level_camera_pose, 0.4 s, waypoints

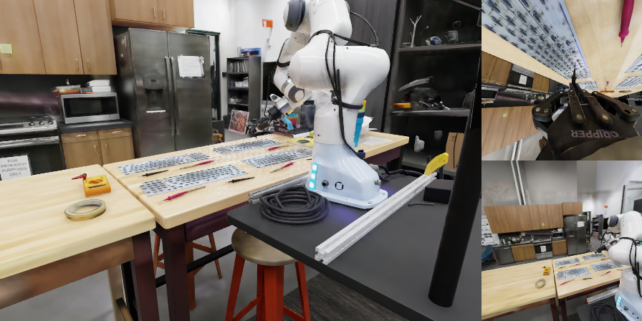R 61 273 1412, -79 61 -7, 10 2 -99, 10. Camera 358, 0 29 96, 100 1 0
R515568603421561493510502401010

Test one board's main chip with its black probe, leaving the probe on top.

R513573603419559492511500401000
